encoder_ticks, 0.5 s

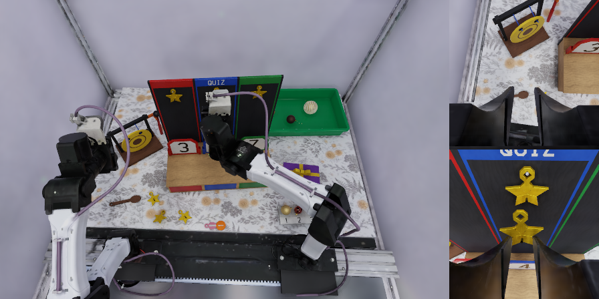R joints 54 98 90 -8 47 11, 374 23 335, 98 11 -17, 12 -99 1, 29. L joints 6 49 71 -58 -1 -1, 226 338 304, 81 12 -58, 14 -99 -1, 28. Camera -148 -20 999, 51 1 -86, 4 -100 1
2668,3159,3070,1962,2587,2172,29,2121,2601,2855,1388,2036,2040,28

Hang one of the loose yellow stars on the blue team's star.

2647,3165,3074,1972,2572,2170,18,2121,2601,2855,1388,2036,2040,28
